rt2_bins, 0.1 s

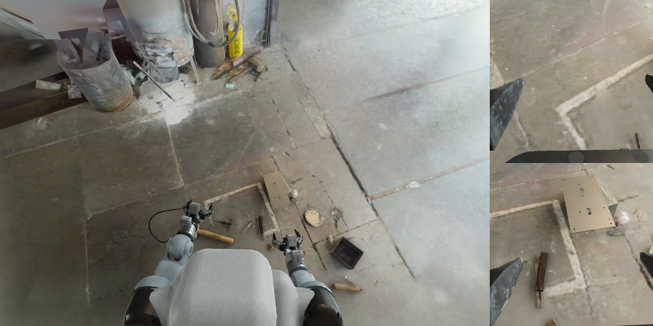R 296 -210 231, 79 11 -60, 14 -99 0, 101. L 429 198 255, 82 -13 -55, -15 -99 1, 101. Camera 51 -34 1462, 44 2 -90, 2 -100 -1

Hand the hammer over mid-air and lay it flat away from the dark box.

0 128 132 126 127 130 131 100 128 129 127 129 128 123 100
